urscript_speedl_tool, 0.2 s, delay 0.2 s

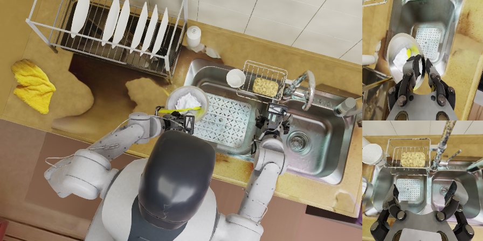R 343 1650 286, 18 59 79, 97 1 -23, 121. L 22 1734 261, 70 69 18, -4 29 -95, 11. Camera 1831, 0 99 15, 100 0 0

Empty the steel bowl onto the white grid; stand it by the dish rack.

speedl(in_tool([0.000, 0.000, 0.000, 0.00, 0.00, 0.00]), a=5) # right
rq_move(0) # right
speedl(in_tool([0.020, -0.005, 0.021, 0.00, 0.02, -0.05]), a=5) # left
rq_move(255) # left
